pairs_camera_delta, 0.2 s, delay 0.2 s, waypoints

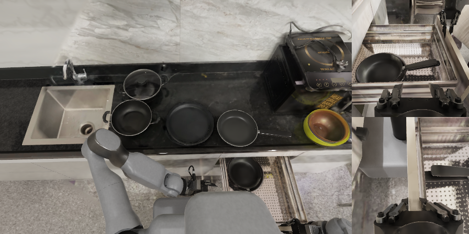R 548 587 1046, -41 42 81, -2 -89 45, 19. L 212 389 1030, 78 31 55, -1 88 -48, 51. Camera 1447, -1 -46 -89

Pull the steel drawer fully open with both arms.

R: position x=+2 y=+11 z=-5 rotation rx=+0.2 ry=+0.0 rz=+0.4 grip=-19 | L: position x=-6 y=-11 z=-2 rotation rx=-0.6 ry=+0.0 rz=+0.4 grip=+1
